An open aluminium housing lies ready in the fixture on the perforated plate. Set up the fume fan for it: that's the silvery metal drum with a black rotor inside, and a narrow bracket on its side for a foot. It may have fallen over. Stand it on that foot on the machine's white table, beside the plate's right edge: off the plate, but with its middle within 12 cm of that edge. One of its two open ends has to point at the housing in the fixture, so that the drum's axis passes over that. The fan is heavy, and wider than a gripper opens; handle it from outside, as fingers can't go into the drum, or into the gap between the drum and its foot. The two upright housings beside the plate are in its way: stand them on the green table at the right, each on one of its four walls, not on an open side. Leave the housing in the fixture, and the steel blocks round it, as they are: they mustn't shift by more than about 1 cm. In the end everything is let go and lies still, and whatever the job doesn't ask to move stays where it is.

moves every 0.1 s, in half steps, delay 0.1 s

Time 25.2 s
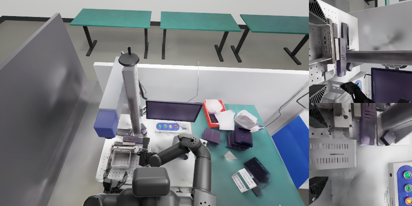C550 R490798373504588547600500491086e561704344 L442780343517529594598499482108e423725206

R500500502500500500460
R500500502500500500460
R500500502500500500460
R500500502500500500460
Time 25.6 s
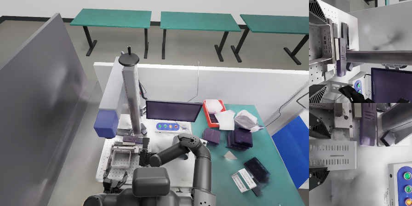C550 R490798373504588547600500491056e562704344 L442780343517529594598499482108e423725206

R500500500500500500460
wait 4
R507464496
R514428491
R528430481500490502490
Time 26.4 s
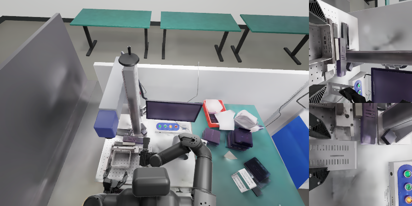C550 R493793372505588546600499490056e565701343 L442780343517529594598499482108e423725206

R542456470500482502490
R559474462500482500490
R539484475502488500490
R539492475502488500490
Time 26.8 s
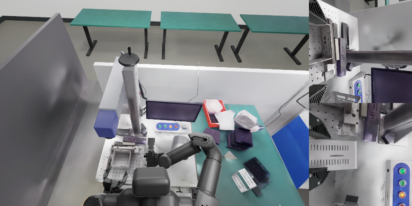C550 R501787365500588547600500501056e578694340 L442780343517529594598499482108e423725206

R547494465500484500490e555472473
R562496457500484500490e570470463
R543494474502488500490
R545496471500488498490
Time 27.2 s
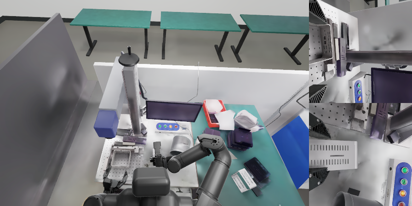C550 R511786358495588546599500512056e589690334 L442780343517529594598499482108e423725206

R550494466500484500490
R562496459500484500490
R545496471500488500490
R545496471500488500490e566504438
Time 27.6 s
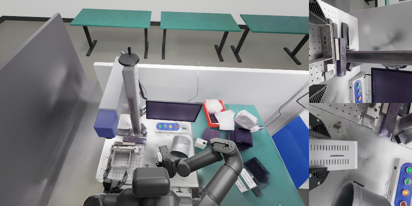C550 R522786351489588545597500525056e603687321 L442780343517529594598499482108e423725206

R552492469502484502490e579508414
R563496461500486500490
R544496476500490500490
R544494478500494502490
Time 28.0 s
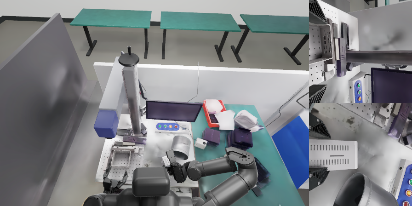C550 R531786345484589543594500534056e615689306 L442780343517529594598499482108e423725206

R555492473502494502490
R565494469502496500490
R541492482e535564383
R540492487e518586373
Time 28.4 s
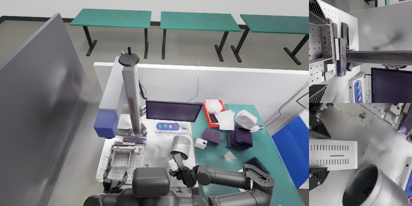C550 R543786338483589543592499538056e624701278 L442780343517529594598499482108e423725206

R555492481
R563492479
R546490496505504503490
R550492495
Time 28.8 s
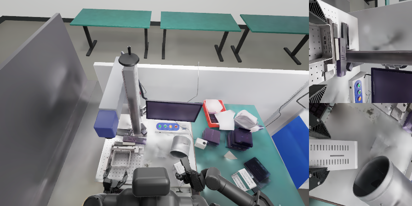C550 R553785333481589543592501539056e621717254 L442780343517529594598499482108e423725206

R562494486
R576496484
R555496491
R555494491e475498444
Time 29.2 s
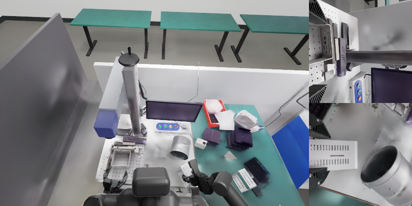C550 R564785330481588543592501538056e614723238 L442780343517529594598499482108e423725206

R564496485e469488435
R577498478
R554498484
R552496484e480454449
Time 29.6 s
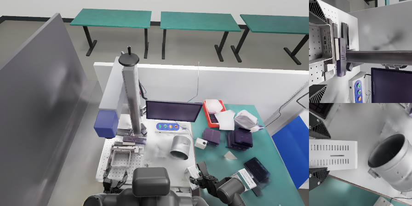C550 R576785327481588544592501538056e608720226 L442780343517529594598499482108e423725206

R561498480e478426439
R575502468497500497490
R551504474
R552502476
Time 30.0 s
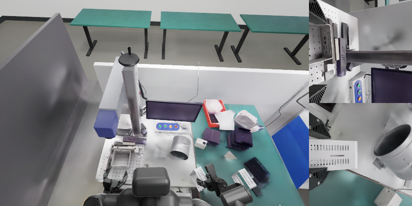C550 R587785323482588543592501538056e604711218 L442780343517529594598499482108e423725206

R560500476500498500490
R575502470e476436468
R552502476e485450481
R553502473
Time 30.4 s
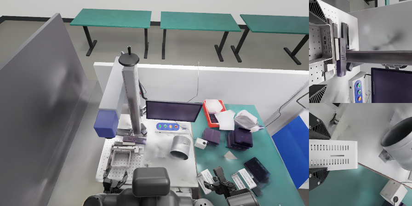C550 R598785318481588543592501539056e600703212 L442780343517529594598499482108e423725206

R562500474
R575500468501500496490
R550500478
R548502477
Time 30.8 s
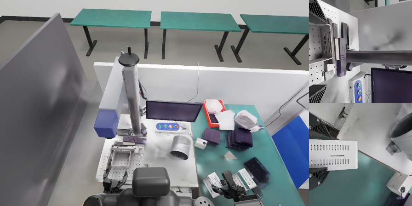C550 R610785313481588543592500540056e597698210 L442780343517529594598499482108e423725206

R557500472
R572502465498500498490e498476500
R550502476e503480503
R550502478
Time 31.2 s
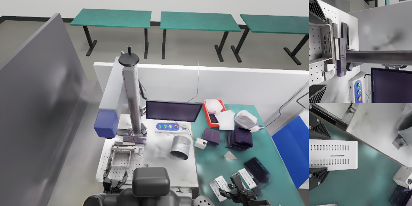C550 R621785308480588543591501541056e596695209 L442780343517529594598499482108e423725206

R558498476
R570500467502498500490
R548500479
R549508481
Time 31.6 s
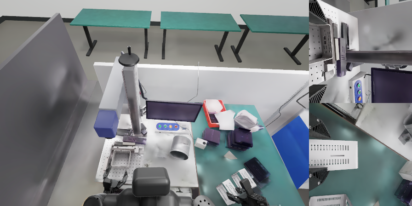C550 R632785302480588543591501541056e597695210 L442780343517529594598499482108e423725206

R555512479
R562516474
R543510482e515500511
R525520492e513500511
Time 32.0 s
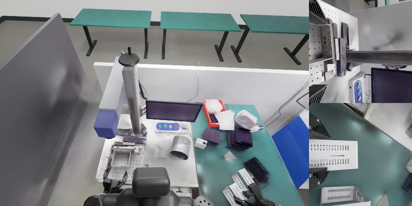C550 R642788298480588543591500542056e599697212 L442780343517529594598499482108e423725206

R515530494
R509532496
R506524501
R507518503
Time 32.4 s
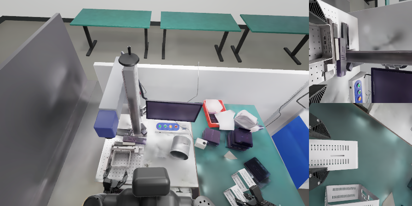C550 R644794297480588543591501542056e601698213 L442780343517529594598499482108e423725206

R505510503
R503508503
R501510504
R501512504
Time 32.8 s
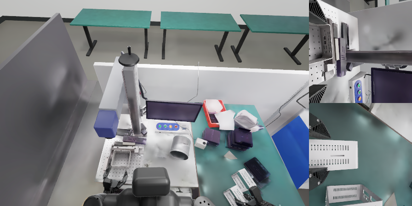C550 R644796296480588543591501541056e602699214 L442780343517529594598499482108e423725206

R501512504
R501510504
R501506504
R500504502
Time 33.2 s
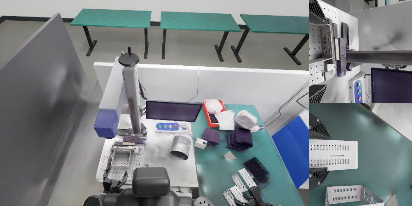C550 R644798297479588543591501542056e602700214 L442780343517529594598499482108e423725206

R500504502
R500504502
R500504502
R500504502
R500504502
R500504502
R500504502500498498537
R500504502500498498537
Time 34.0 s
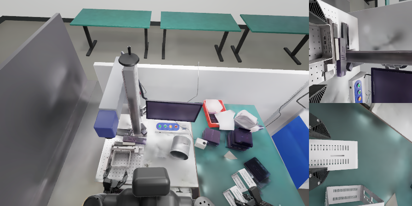C550 R644798297480588543591500542067e602700214 L442780343517529594598499482108e423725206

R498502502500500498533
R501500504500500498516
R500500500500498500505
hold
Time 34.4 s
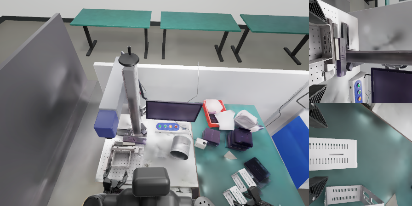C550 R644798297480588543591500542092e602700214 L442780343517529594598499482108e423725206

hold
hold
R500454498500500500495
R499408494500500500495
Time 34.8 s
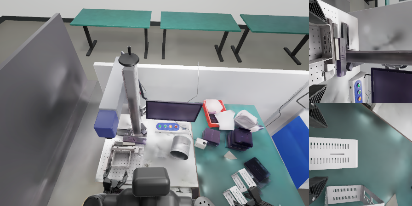C550 R644793297479588543590501543090e601698213 L442780343517529594598499482108e423725206

R480406521506490501500
R453428548511482504500
R444464560512480506500
R451490556509484504500
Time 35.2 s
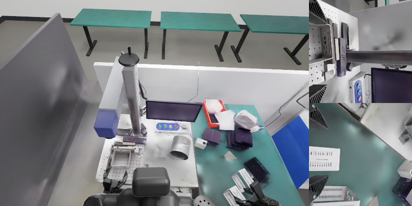C550 R635781305472585546585500552088e601695213 L442780343517529594598499482108e423725206

R451502556507484505500e523502521
R467502536505490503500e516498515
R466504532505490505500
R458506542506488507500
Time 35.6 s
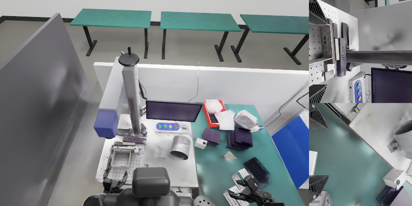C550 R628782314466582547581500559088e604696217 L442780343517529594598499482108e423725206

R449506557508484506500
R468502538505490503500
R467504536505490505500
R459506546506486507500
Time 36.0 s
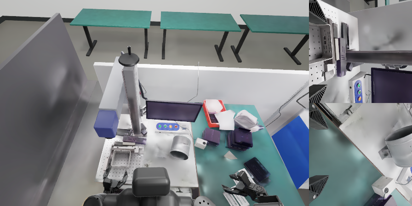C550 R621783321461579547576500565088e608699220 L442780343517529594598499482108e423725206

R449506557508484506500
R469502536505490503500
R467502534505490505500
R457504547506488507500
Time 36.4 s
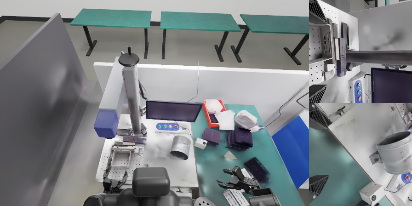C550 R612784332453575546569500572088e613701227 L442780343517529594598499482108e423725206

R451506554506486509500e532504550
R469504536505490505500e520498534
R470508531503490503500
R460508542504490507500
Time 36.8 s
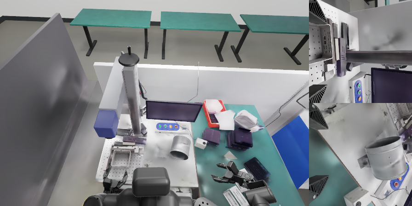C550 R606785339447572545565500576088e617702234 L442780343517529594598499482108e423725206

R451506554506486509500
R471506535505492505500
R471510535505494505500
R465516545506492509500
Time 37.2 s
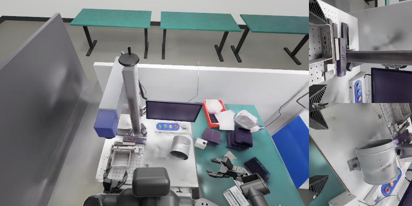C550 R598786348441568544560500580088e621704243 L442780343517529594598499482108e423725206

R455518555507488511500
R475514534503494505500
R477520532503494505500
R471528546504492509500
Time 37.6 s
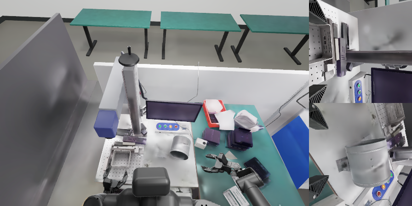C550 R590789358434561543554500584088e624705257 L442780343517529594598499482108e423725206

R465536551504490509500
R480526529503494505500
R485534524501492506500
R482544539504492509500
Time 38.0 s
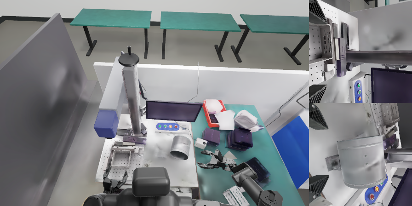C550 R586793366428555542551499586088e625706273 L442780343517529594598499482108e423725206

R480556537501490506500
R487550515498492502500
R492544510498494502500
R497538513501494504500e479542544
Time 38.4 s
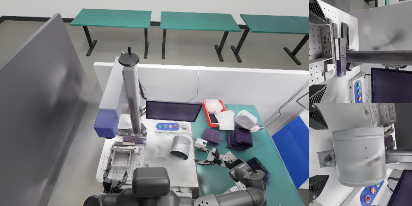C550 R583801373424551540547500589088e622709291 L442780343517529594598499482108e423725206

R494536512501494504500e479544536
R496530511501496504500
R495524507
R496518509500498502500
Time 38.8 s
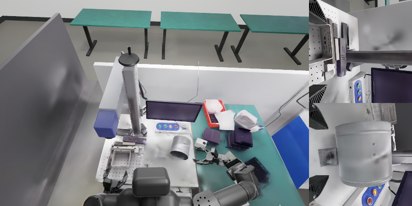C550 R582807375421549538543500590088e618715298 L442780343517529594598499482108e423725206

R498514509
R497514507500498502500
R497512507503496503500
R495512507
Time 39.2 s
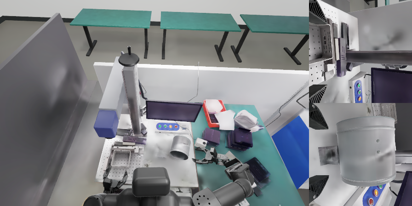C550 R581809377420547537542500591088e616719301 L442780343517529594598499482108e423725206

R498512502
hold
hold
hold
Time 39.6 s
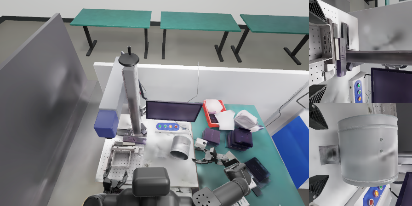C550 R581810377420547537541500591088e613724303 L442780343517529594598499482108e423725206

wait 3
R479520509503500505500
R458540516505500513500
R445556511503498514500
R450548507502500508500
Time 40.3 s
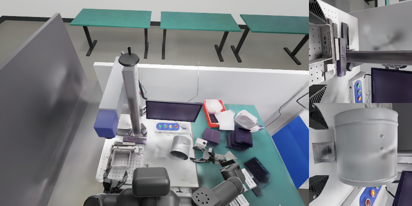C550 R575815381416540538541500591088e608731305 L442780343517529594598499482108e423725206

R457532510501500504500
R466518514
R472514513501500504500
R479512509e480524501
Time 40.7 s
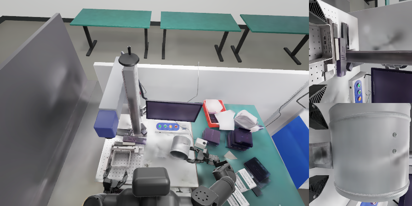C550 R566820384415537539541500591088e602740307 L442780343517529594598499482108e423725206

R482512504
R489506507
R489506507
R487508507
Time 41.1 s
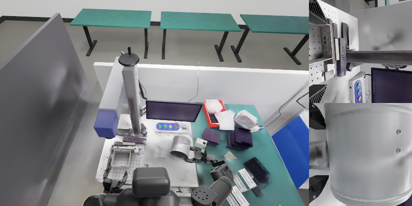C550 R564821385415536539542500591088e600742307 L442780343517529594598499482108e423725206

R487508505
R489508505
R494506501500500500460
R498504500500500500460
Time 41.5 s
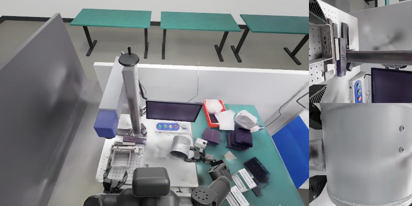C550 R562822386415536539542500591071e598743308 L442780343517529594598499482108e423725206

R500502500500500500460
R500500500500500500460
R502500502500500500460
R502500502500500500460
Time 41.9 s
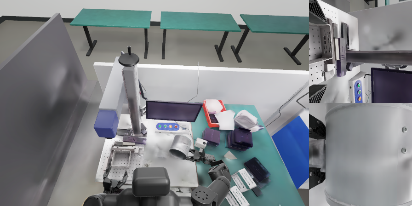C550 R562823386415536538541500591052e598743308 L442780343517529594598499482108e423725206

R502500502500500500460
R502500502500500500460
hold
hold
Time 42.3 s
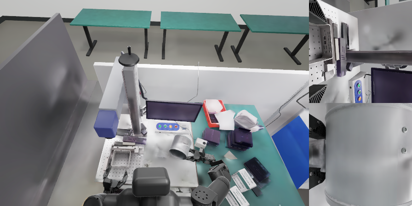C550 R562823386415536538541500591052e598743308 L442780343517529594598499482108e423725206

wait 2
R500496500
R500492500
R500482500
R500474500
